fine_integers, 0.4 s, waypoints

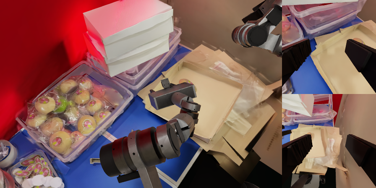R 372 -446 351, 54 -1 -84, -1 -100 1, 72. L 505 -107 131, 60 -42 -68, -52 -85 7, 72. Camera 190 397 902, 38 -46 -80, -77 -64 0
37182,-44554,35066,30037,-90,8886,7186,50520,-10717,13086,25672,-6741,10775,7159

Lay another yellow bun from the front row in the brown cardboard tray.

37182,-44554,35066,30037,-90,8886,7186,57259,1608,13040,28170,-5493,9528,7200
